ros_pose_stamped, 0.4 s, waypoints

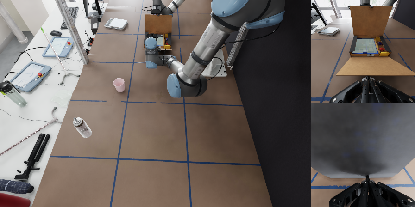R 425 -388 39, 2 66 -75, 100 -3 0, 0. L 434 -60 77, -2 -67 -74, -100 2 0, 0. Camera 372 1111 1020, 2 -57 -82, -100 -3 -1
right_pose: {position: {x: 0.4251, y: -0.3882, z: 0.0389}, orientation: {x: -0.670, y: -0.652, z: -0.253, w: 0.247}}
right_gripper: {position: 0.0000}
left_pose: {position: {x: 0.4343, y: -0.0597, z: 0.0770}, orientation: {x: 0.652, y: -0.668, z: 0.250, w: 0.258}}
left_gripper: {position: 0.0001}

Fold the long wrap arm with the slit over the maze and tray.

right_pose: {position: {x: 0.4253, y: -0.3883, z: 0.0390}, orientation: {x: -0.670, y: -0.653, z: -0.253, w: 0.248}}
left_pose: {position: {x: 0.4340, y: -0.0782, z: 0.0967}, orientation: {x: 0.652, y: -0.667, z: 0.251, w: 0.258}}
left_gripper: {position: 0.0000}
